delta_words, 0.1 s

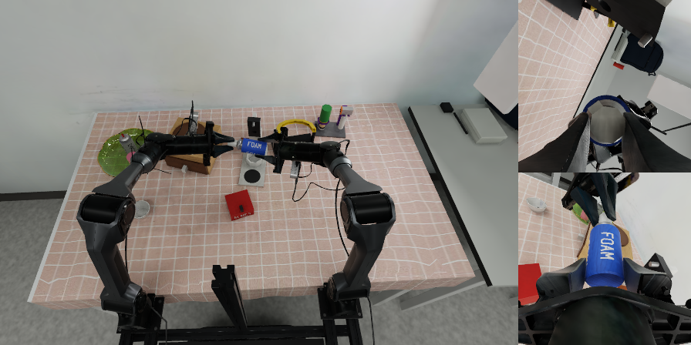R 8 727 576, -88 32 34, 17 -46 87, 46. L -90 712 585, 90 31 31, 16 -89 43, 22. Camera 950, 0 83 55, 100 0 0

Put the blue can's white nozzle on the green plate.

R right 6 down 3 away 3 cw 1 tipright 1 close 12 L left 12 up 1 away 8 ccw 2 close 13
